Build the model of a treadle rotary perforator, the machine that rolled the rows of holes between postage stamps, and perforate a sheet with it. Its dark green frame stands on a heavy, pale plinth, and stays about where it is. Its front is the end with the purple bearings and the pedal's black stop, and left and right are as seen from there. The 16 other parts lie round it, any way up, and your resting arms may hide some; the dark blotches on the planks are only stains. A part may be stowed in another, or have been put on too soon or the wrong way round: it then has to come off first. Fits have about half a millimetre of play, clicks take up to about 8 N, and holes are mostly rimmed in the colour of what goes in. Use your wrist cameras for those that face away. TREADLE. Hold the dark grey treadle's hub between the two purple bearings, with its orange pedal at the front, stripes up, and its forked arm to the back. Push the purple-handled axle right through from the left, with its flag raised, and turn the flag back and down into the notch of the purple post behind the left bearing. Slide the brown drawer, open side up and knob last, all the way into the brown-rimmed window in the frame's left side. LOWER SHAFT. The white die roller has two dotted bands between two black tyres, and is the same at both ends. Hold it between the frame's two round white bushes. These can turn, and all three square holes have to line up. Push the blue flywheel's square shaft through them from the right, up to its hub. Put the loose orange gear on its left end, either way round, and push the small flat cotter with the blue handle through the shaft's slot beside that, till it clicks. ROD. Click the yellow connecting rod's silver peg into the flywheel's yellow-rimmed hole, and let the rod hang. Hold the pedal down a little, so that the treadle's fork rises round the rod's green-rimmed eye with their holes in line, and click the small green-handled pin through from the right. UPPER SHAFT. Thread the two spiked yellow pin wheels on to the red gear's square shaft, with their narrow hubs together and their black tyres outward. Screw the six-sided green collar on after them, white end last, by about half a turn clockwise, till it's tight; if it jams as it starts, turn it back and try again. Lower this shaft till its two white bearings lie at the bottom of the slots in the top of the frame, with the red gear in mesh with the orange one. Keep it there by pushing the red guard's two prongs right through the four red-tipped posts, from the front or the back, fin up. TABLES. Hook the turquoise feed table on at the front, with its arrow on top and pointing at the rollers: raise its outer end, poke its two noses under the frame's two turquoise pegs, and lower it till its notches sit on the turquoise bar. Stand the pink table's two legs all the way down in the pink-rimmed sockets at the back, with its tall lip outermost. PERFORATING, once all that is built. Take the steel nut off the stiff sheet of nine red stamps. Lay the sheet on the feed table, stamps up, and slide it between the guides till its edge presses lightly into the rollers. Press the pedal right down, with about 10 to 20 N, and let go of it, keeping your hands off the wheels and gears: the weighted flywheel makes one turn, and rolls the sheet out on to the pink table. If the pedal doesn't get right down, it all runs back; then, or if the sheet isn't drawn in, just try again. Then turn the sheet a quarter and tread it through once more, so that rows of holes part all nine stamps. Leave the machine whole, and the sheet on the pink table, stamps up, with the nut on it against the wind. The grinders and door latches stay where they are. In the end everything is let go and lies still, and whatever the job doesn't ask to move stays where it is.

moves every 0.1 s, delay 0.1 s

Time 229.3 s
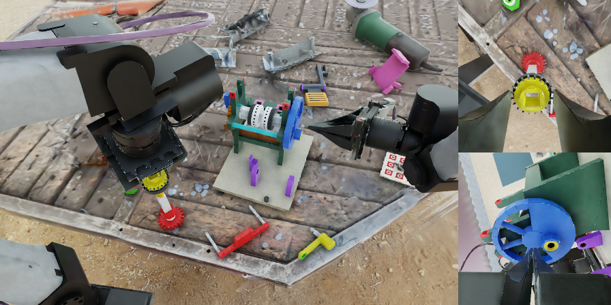C551 R529616354414511550491593464000 L461604323469586541582503557046

hold
hold
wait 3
L500501499
L500502499501500500490
L500502499502500501490
